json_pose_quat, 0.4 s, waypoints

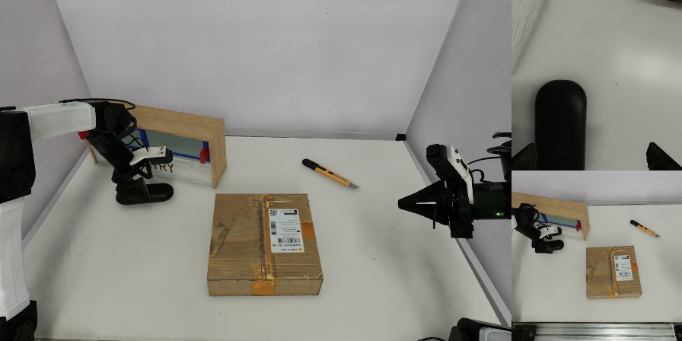R 190 -279 273, 30 85 -43, -94 34 1, 0. L 404 272 80, 1 -41 -91, -98 -20 8, 89. Camera -183 -18 678, 74 0 -67, 2 -100 2
{"right": {"position": [0.190, -0.279, 0.273], "rotation": [0.435, -0.482, 0.694, 0.311], "gripper": 0.000}, "left": {"position": [0.404, 0.272, 0.080], "rotation": [0.159, 0.762, -0.614, 0.135], "gripper": 0.089}}

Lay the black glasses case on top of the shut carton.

{"left": {"position": [0.439, 0.296, 0.089], "rotation": [0.158, 0.734, -0.628, 0.206], "gripper": 0.090}}
